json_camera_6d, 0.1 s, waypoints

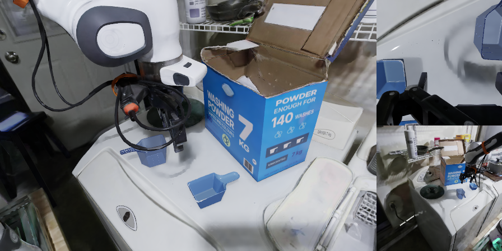R -38 37 536, 8 81 59, -36 -52 77, 88. Camera 441, -9 -82 -57
{"arm": {"position": [-0.038, 0.037, 0.536], "rotation": [-0.929, 0.273, -0.250, -0.361, -0.524, 0.771], "gripper": 0.088}}

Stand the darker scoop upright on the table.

{"arm": {"position": [-0.080, 0.024, 0.557], "rotation": [-0.929, 0.268, -0.254, -0.361, -0.507, 0.783], "gripper": 0.088}}
